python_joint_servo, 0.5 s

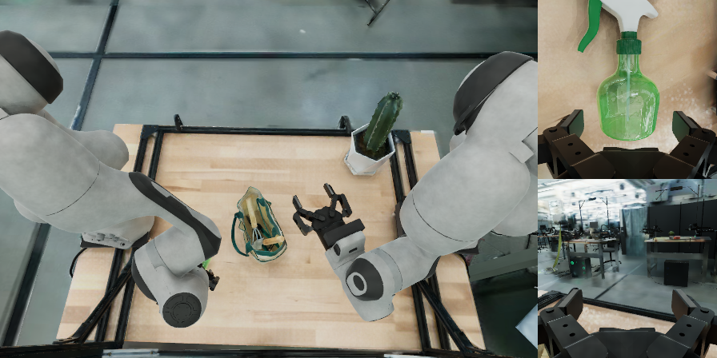R joints 16 14 24 -154 -80 84 127, 23 -89 244, 90 43 -3, 43 -90 -5, 85. L joints -44 -2 2 -159 16 133 18, -149 228 100, 40 17 -90, 36 87 33, 85. Camera -309 16 1024, 43 1 -90, 2 -100 0
right.servo_j([0.281, 0.251, 0.423, -2.689, -1.388, 1.462, 2.208])
right.gripper.move(0.085)
left.servo_j([-0.761, -0.036, 0.032, -2.783, 0.275, 2.321, 0.308])
left.gripper.move(0.085)

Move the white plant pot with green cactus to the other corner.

right.servo_j([0.122, 0.040, 0.336, -2.701, -0.986, 1.652, 2.118])
